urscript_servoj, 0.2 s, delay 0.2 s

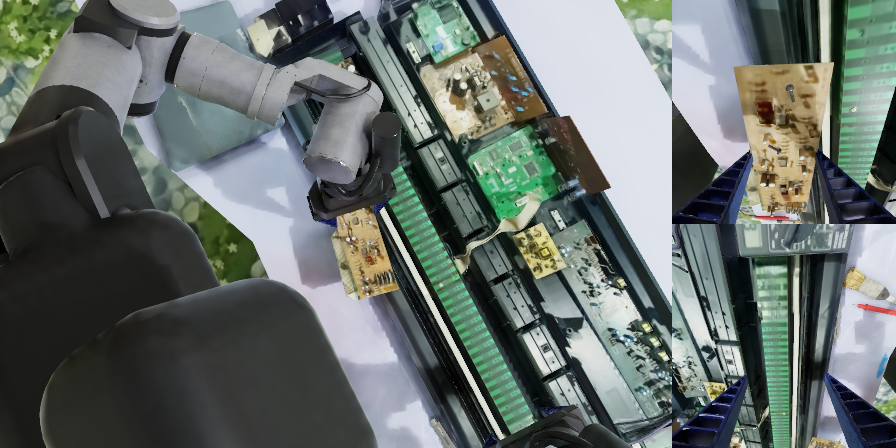R joints -25 -46 25 -106 -52 87 36, 333 -220 161, 7 9 -99, -100 0 -7, 77. L joints -25 46 -43 -103 54 75 -37, 273 160 94, -3 -17 -98, 99 -15 0, 62. Camera 151 -15 1227, 8 15 -99, 89 -45 0
servoj([-0.4337, -0.8009, 0.4320, -1.8519, -0.9056, 1.5177, 0.6339]) # right
rq_move(64) # right
servoj([-0.4409, 0.8024, -0.7449, -1.7892, 0.9359, 1.3003, -0.6415]) # left
rq_move(102) # left

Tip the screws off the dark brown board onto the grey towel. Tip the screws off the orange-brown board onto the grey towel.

rq_move(61) # right
servoj([-0.2230, 1.0855, -0.6513, -1.8529, 1.1053, 1.1370, -0.3378]) # left
rq_move(201) # left
